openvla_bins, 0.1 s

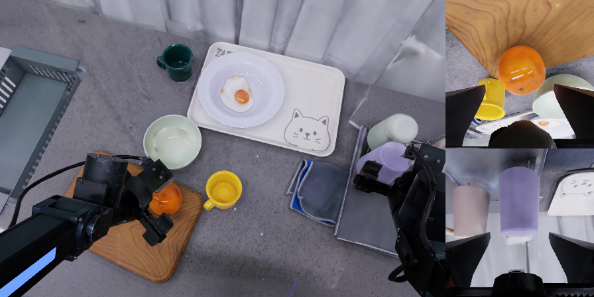R 339 49 647, 28 -43 86, -93 -34 13, 84. L -144 109 674, 30 6 95, -68 -69 26, 84. Camera 778, 1 -36 -93

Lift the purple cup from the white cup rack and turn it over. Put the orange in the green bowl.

129 126 133 128 128 128 254 129 128 133 128 128 128 255
